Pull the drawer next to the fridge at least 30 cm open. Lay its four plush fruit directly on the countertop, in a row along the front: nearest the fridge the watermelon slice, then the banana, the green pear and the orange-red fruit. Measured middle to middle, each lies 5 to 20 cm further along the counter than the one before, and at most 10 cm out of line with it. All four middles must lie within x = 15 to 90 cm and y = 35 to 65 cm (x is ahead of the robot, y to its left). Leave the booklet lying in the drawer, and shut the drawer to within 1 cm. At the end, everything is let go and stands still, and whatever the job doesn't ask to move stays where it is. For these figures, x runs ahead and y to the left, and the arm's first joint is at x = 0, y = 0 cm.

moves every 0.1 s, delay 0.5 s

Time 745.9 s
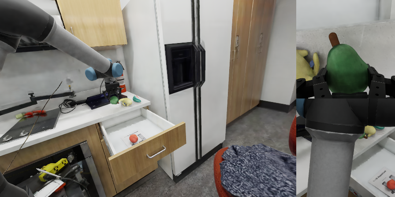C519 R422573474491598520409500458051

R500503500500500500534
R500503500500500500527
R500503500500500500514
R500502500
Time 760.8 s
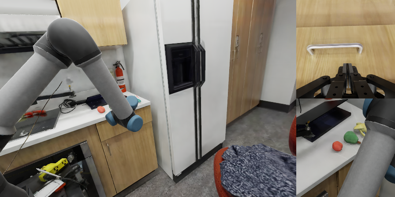C519 R441604458463567564413499451008

R504436496489500493519
R503451497493500495506
R501464498496500497500
R500482499
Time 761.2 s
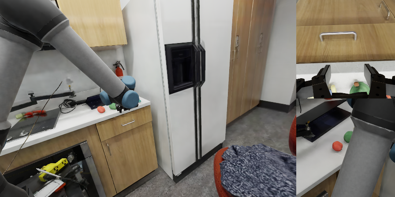C519 R445583451469579553413499451059

R500490500
R501496500
R501497500
R500498500
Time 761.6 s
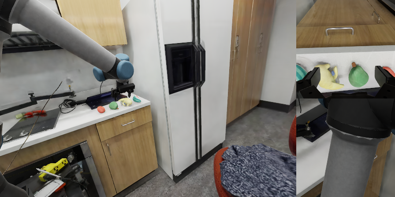C519 R446562450476587542413499451085

hold
hold
hold
hold
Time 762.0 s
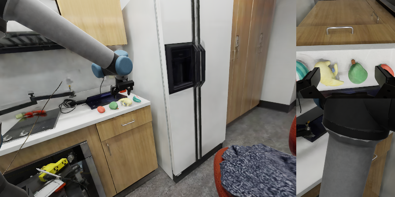C519 R446559449476588542413500451085

hold
hold
hold
hold
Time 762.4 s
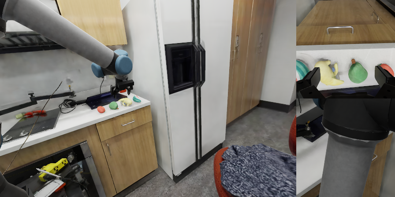C519 R446559449476588542413500451085

hold
hold
hold
hold
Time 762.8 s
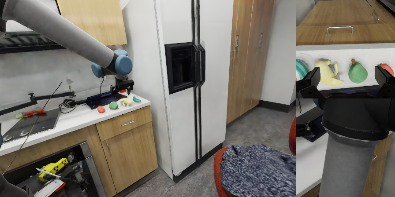C519 R446559449477588542413500451085

hold
hold
hold
hold
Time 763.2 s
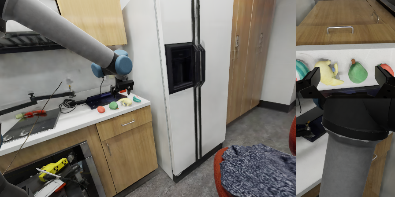C519 R446559449477588542413500451085

done
